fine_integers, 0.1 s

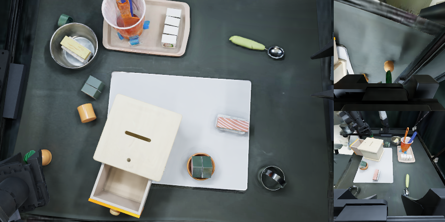R 39 -273 178, 0 76 -65, 100 0 0, 74. L -156 318 78, 29 8 -95, -25 97 1, 43. Camera -118 4 705, 13 2 -99, 7 -100 -1
3882,-27338,17802,-17031,-17107,-7850,7367,-15637,31775,7752,-3551,28145,675,4329

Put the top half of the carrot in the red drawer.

3865,-27340,17806,-17025,-17108,-7845,7367,-15727,31637,7724,-3679,28258,577,4580
